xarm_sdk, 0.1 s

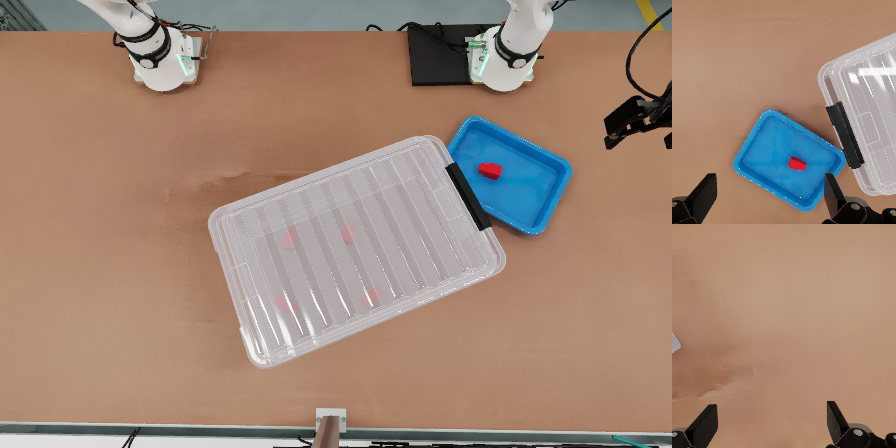R 525 -593 539, -2 -2 -100, -11 -99 2, 89. L 534 494 501, 1 2 -100, -1 -100 -2, 89. Camera 865 35 1058, -33 -2 -94, -1 100 -2
right.set_servo_cartesian([525.3, -592.5, 538.9, 178.6, 1.0, -6.5])
right.set_gripper_position(850)
left.set_servo_cartesian([534.1, 493.7, 501.0, -178.7, -0.4, -0.5])
left.set_gripper_position(844)

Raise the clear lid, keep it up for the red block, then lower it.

right.set_servo_cartesian([529.9, -585.9, 531.5, 180.4, 1.2, -6.0])
left.set_servo_cartesian([525.3, 492.7, 490.2, -178.7, -0.5, -3.8])
left.set_gripper_position(527)
